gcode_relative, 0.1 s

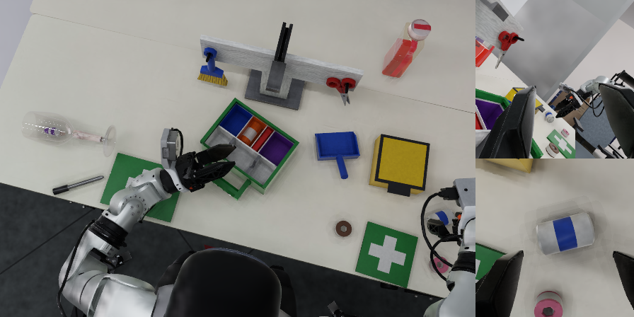R 276 -374 49, 23 7 -97, 30 -95 0, 68. L 275 65 153, 48 -81 34, -72 -15 68, 49. Camera 74 -2 940, 25 6 -97, 24 -97 0

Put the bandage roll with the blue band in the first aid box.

T1 G91 G1 X0.9 Y0.5 Z-3.7 A0.0 B0.0 C0.0 S70.4
T2 G91 G1 X0.0 Y0.0 Z0.0 A0.0 B0.0 C0.0 S48.4
